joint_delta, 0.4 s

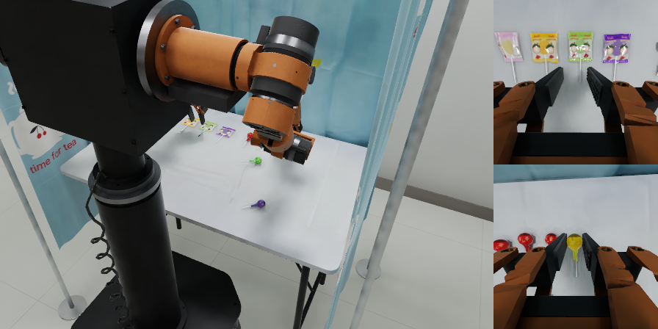R joints 138 -101 -86 -48 -12 76 6, 629 -192 54, 34 -1 -94, -3 -100 0, 24. L joints -118 -93 144 -77 -9 86 -52, 568 158 66, 26 -1 -97, -2 -100 0, 37. Camera -544 -562 902, 71 33 -63, 43 -90 1

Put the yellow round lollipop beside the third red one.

R503508484560511445516489 L500500500500500500500501
